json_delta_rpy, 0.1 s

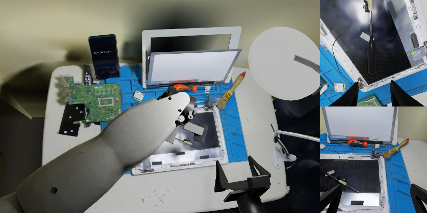R 444 -250 130, 93 -1 -36, 0 -100 1, 89. L 569 -72 110, -2 1 -100, -88 48 2, 41. Camera 442 53 834, 24 -17 -95, -15 -98 14

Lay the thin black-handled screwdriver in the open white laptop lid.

{"left": {"position": {"x": -0.9, "y": -0.3, "z": -0.8}, "grip": 0.47}}
